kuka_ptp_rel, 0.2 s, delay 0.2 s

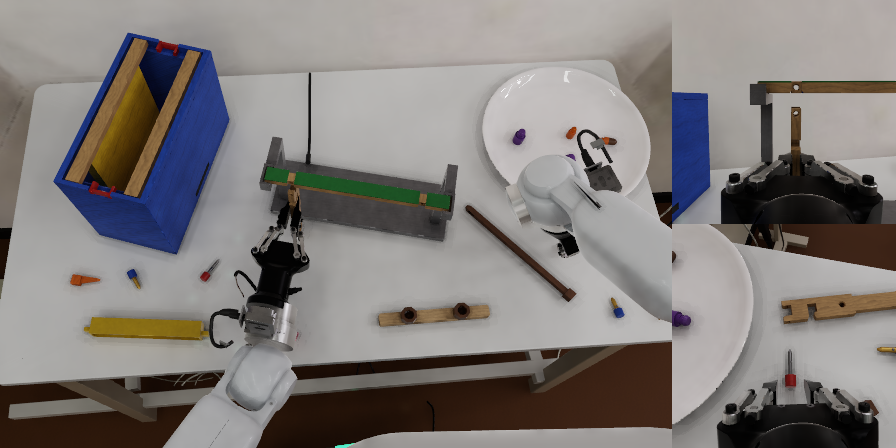R joints -5 47 -51 70 145 22 73, 530 -387 25, 11 -37 -92, -96 -27 0, 32. L joints 61 -73 5 -84 -13 -17 -20, 570 84 135, 98 -21 0, -21 -98 0, 10. Camera 108 26 1081, 40 -1 -91, -2 -100 0

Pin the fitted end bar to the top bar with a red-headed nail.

R: PTP_REL {A1 0.19, A2 0.30, A3 -1.06, A4 -0.95, A5 0.73, A6 -0.06, A7 -1.10}
R: GRIP(31.0)
L: GRIP(0.0)
